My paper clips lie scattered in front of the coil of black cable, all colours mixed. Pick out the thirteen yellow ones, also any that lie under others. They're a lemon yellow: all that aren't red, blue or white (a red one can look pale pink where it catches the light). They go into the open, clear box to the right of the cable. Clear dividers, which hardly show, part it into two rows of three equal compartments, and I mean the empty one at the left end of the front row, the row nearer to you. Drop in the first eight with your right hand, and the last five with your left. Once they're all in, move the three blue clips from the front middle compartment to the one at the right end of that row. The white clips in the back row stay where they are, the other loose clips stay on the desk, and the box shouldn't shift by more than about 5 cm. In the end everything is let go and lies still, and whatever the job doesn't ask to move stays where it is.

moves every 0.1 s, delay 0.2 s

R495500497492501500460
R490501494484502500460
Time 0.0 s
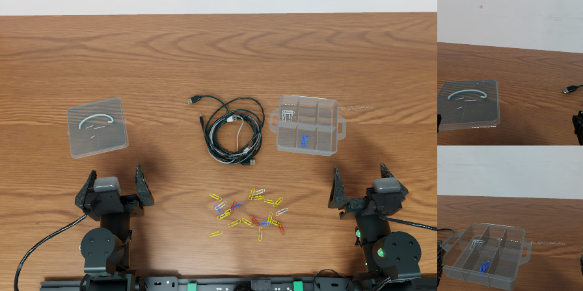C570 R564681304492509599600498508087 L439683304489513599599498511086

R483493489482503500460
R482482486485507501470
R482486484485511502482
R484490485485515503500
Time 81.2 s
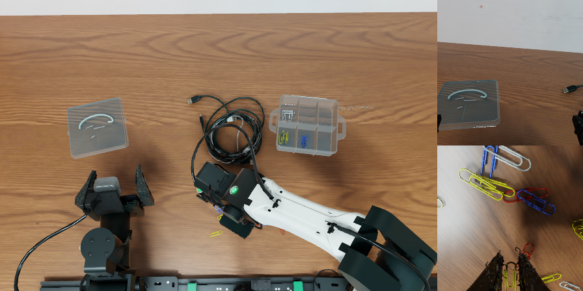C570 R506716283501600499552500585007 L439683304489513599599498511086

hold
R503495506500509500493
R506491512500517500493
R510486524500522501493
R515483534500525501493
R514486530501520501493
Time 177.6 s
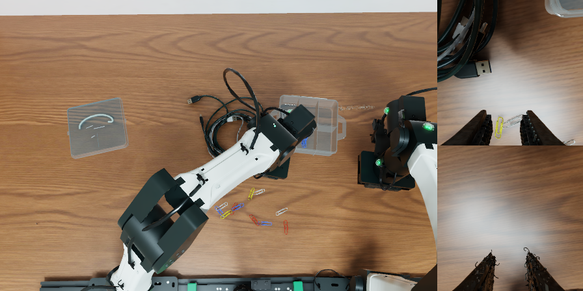C570 R576700300499600498599501486017 L517711310499600510598503478017

L494507475496506498500
L493508475496506499500
L495507477497506499500
L496505479497506498500
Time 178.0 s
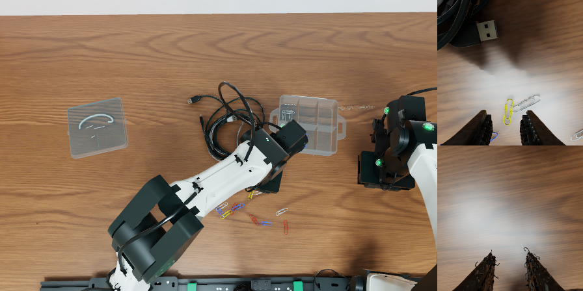C570 R576700300499600498599501486017 L513715305498600506597504476017

L498501483498506498500
L499500485497506498500
L499501485497506498500
L499503484496506498500
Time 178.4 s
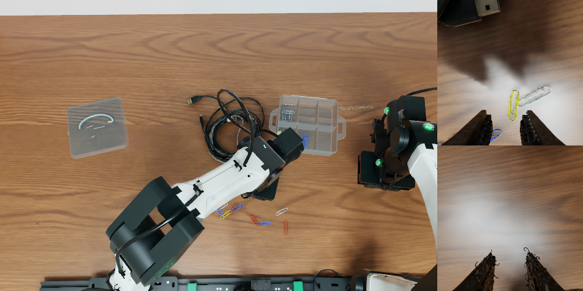C570 R576700300499600498599501486017 L511718301497600504596504473017

L498504484496506498500
L499504485496506498500
L499503486497506499500
L499502488498505499500
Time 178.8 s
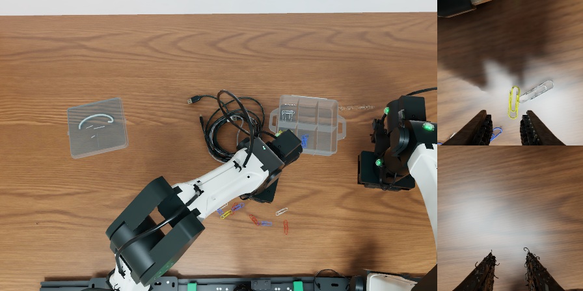C570 R576700300499600498599501486017 L511719299497600502596503471017

L499502489498504499500
L499502489498504499500
L499501489498504499500
L500501489498504499500
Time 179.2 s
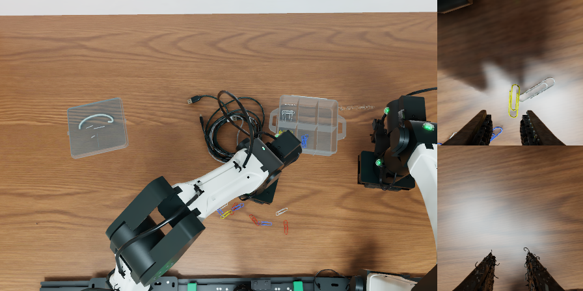C570 R576700300499600498599501486017 L511720299497600501595503469017

L501499491499503498500
L502497494
L501497497
L501498499
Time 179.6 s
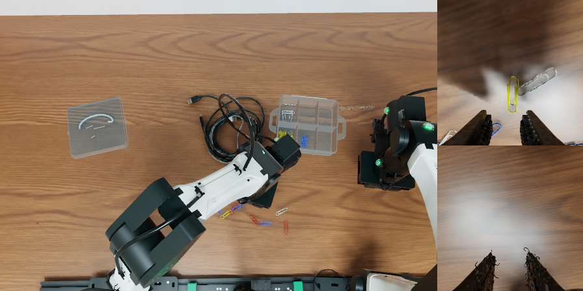C570 R576700300499600498599501486017 L510721296497600499594502467017

hold
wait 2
L500504499
L501507499
L500508498
